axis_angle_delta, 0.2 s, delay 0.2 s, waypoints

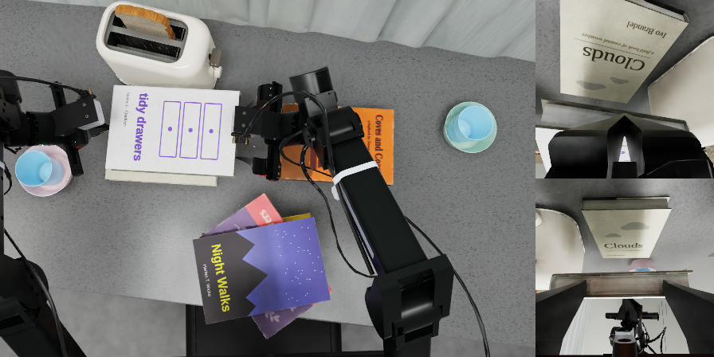R 470 19 179, 5 74 -67, -100 8 1, 83. L 488 283 161, 17 -62 -77, 96 27 0, 0. Camera 310 -9 961, 10 -2 -99, -1 -100 2

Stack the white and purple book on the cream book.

right position: -0.9 8.3 -4.1; rotation: 0.85 -0.28 0.45 8.4; gripper: 8.4
left position: -0.4 -1.2 -4.2; rotation: -0.89 -0.03 -0.45 12.9
